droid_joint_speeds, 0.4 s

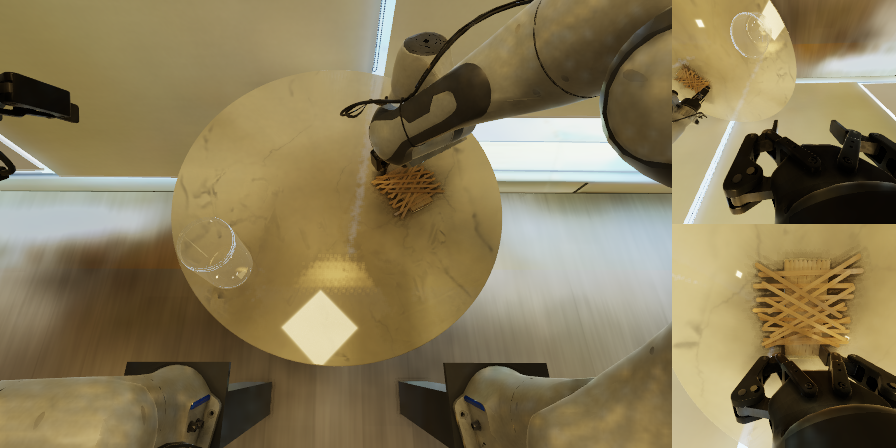R joints 9 30 8 -123 -11 152 -5, 533 -138 8, -1 -1 -100, -50 87 -1, 60. L joints 2 -63 7 -160 3 125 6, 346 365 400, 47 1 -88, 1 100 2, 88. Camera 68 7 718, 40 0 -92, 1 -100 0

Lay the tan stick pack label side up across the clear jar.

[-0.02, 0.00, 0.02, 0.00, -0.01, 0.00, 0.01, 0.47, 0.00, 0.00, 0.00, 0.00, 0.00, 0.00, 0.00, 0.00]
